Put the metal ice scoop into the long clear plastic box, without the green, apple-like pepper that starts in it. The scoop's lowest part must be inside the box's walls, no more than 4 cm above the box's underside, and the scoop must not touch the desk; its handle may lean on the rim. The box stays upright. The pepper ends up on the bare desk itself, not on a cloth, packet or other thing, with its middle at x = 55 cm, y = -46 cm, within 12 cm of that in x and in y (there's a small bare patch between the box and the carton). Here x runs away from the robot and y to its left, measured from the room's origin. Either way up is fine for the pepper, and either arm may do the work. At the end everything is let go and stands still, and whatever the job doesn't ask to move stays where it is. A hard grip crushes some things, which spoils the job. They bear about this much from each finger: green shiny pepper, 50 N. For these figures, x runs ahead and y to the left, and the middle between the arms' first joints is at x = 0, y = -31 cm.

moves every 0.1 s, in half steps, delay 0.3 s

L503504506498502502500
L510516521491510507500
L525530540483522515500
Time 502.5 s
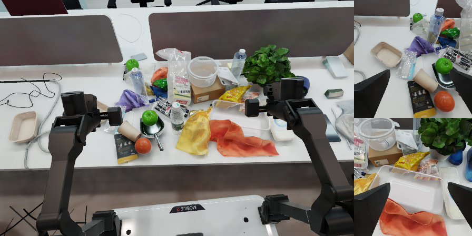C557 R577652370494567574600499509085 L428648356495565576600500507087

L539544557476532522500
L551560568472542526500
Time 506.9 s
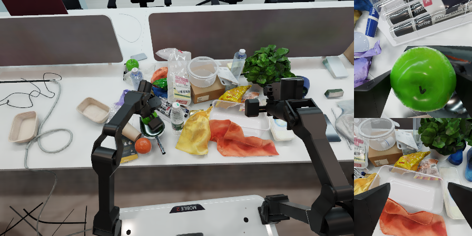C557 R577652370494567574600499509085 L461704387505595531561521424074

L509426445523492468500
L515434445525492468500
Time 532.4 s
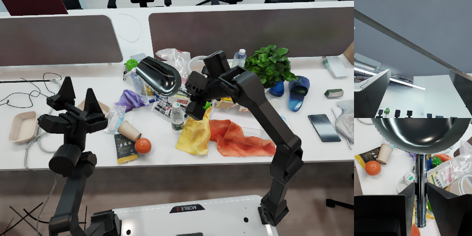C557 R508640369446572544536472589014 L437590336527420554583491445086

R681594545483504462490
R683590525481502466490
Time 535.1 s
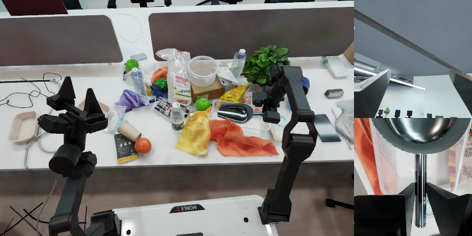C557 R593690379498600497518503598014 L437590336527420554583491445086

R496524500495500484490
R498516500497500490490
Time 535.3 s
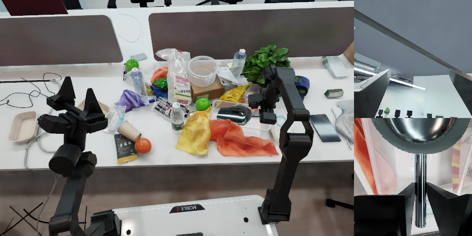C557 R592693379506600495518504598014 L437590336527420554583491445086

R500508500
R500506500500500500525
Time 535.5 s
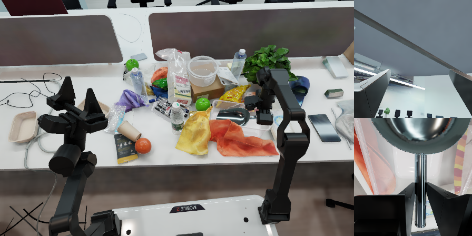C557 R591695379512599494518504598014 L437590336527420554583491445086

R500508498498500500525
R502504498500502500522
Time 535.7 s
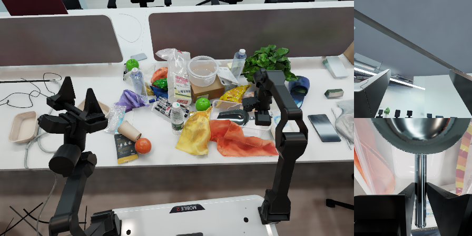C557 R591697379515599493518504598014 L437590336527420554583491445086

hold
R500504498
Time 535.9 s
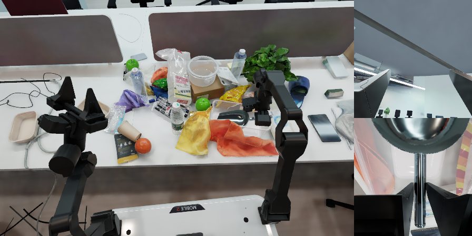C557 R591697379515599493518504598027 L437590336527420554583491445086

hold
R496478500503500508500
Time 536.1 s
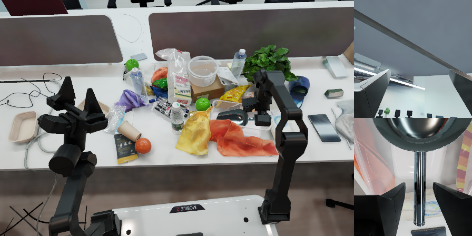C557 R591698379515599493518504598040 L437590336527420554583491445086

R492456501507500515500
R494436498516502521500
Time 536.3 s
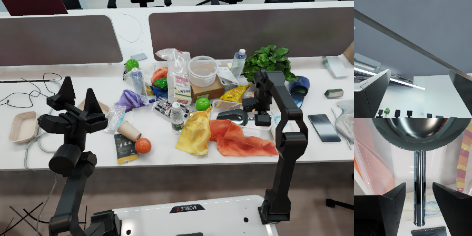C557 R591698379515599493518504598039 L437590336527420554583491445086

R495430492520502524500
R499430488524504526506
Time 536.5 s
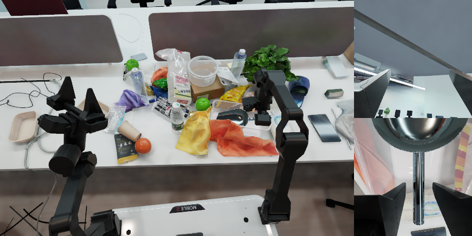C557 R591695379512599495519503598039 L437590336527420554583491445086

R501432484526506526506
R503432482528506526509
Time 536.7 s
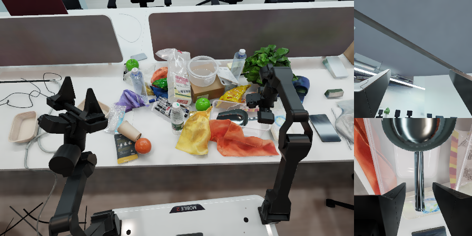C557 R590688379505600500519499598039 L437590336527420554583491445086

R505434482526506524505
R501448484520504520506
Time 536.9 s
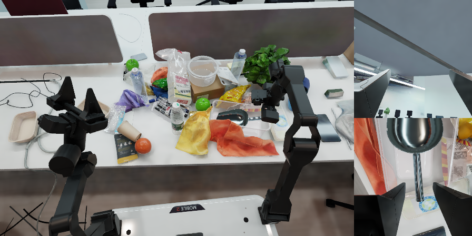C557 R590681378495600508522493597042 L437590336527420554583491445086

R501460488515504515500
R500482494507502509500
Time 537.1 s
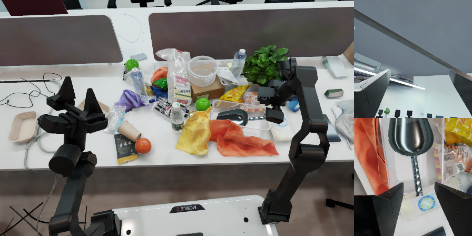C557 R591674376487597518526485596047 L437590336527420554583491445086

R500494498
hold
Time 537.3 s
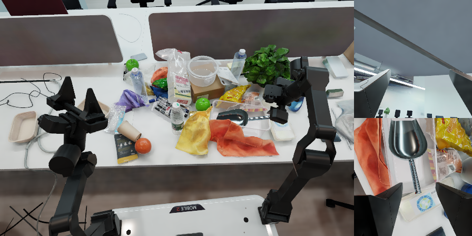C557 R591669375481595525528481594049 L437590336527420554583491445086

hold
hold
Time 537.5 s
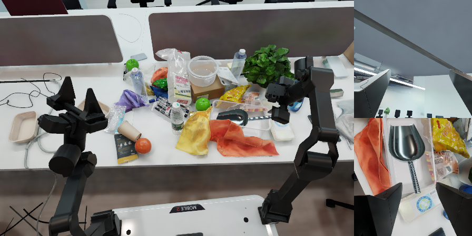C557 R591667374479594528530479593050 L437590336527420554583491445086

hold
hold
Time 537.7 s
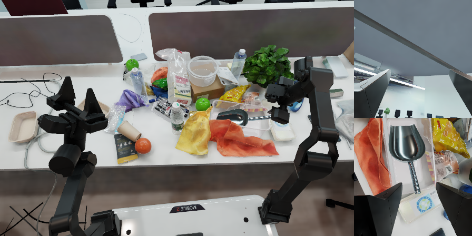C557 R591667374479594528529479593050 L437590336527420554583491445086

hold
hold
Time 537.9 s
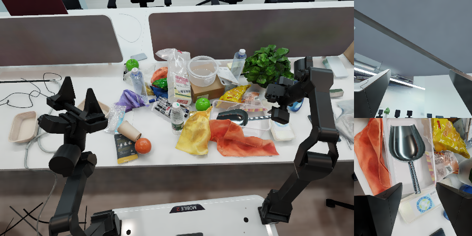C557 R591667374479594528529479593050 L437590336527420554583491445086

hold
hold
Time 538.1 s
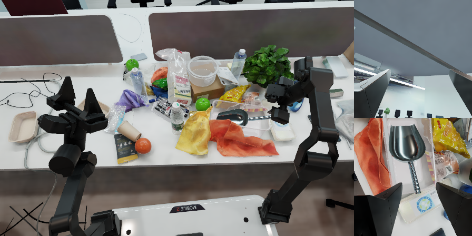C557 R591667374479594527529479593050 L437590336527420554583491445086

hold
hold
